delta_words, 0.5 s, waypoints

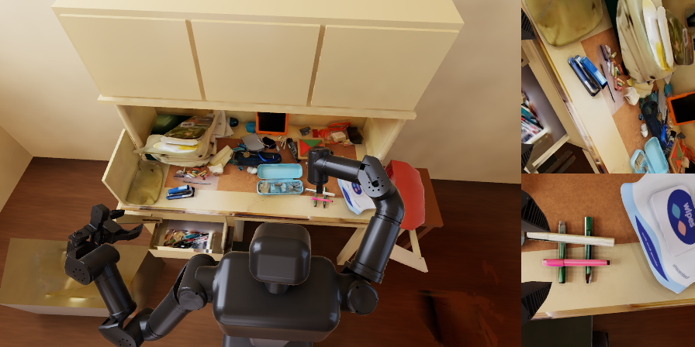R 271 1158 685, 15 99 -1, -15 1 -99, 51. L -476 1068 488, 44 59 67, 83 2 -56, 94. Camera 1278, 0 84 55, 100 -1 0

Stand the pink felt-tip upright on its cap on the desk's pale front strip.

R right 11 down 67 near 9 tipnear 1 cw 1 close 25
